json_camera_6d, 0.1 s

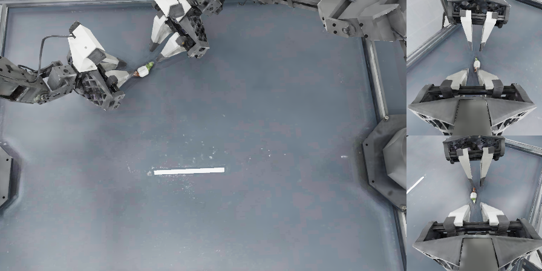R -103 -184 844, -66 59 47, -56 -80 23, 24. L -179 -140 836, 63 -28 73, 60 76 -23, 24. Camera 798, 0 -28 -96
{"right": {"position": [-0.103, -0.184, 0.844], "rotation": [-0.508, 0.111, -0.854, -0.555, -0.800, 0.226], "gripper": 0.024}, "left": {"position": [-0.179, -0.140, 0.836], "rotation": [0.490, -0.586, -0.645, 0.605, 0.762, -0.233], "gripper": 0.024}}

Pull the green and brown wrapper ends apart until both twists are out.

{"right": {"position": [-0.107, -0.173, 0.855], "rotation": [-0.515, 0.106, -0.850, -0.558, -0.794, 0.239], "gripper": 0.024}, "left": {"position": [-0.173, -0.136, 0.845], "rotation": [0.501, -0.578, -0.644, 0.592, 0.772, -0.232], "gripper": 0.024}}
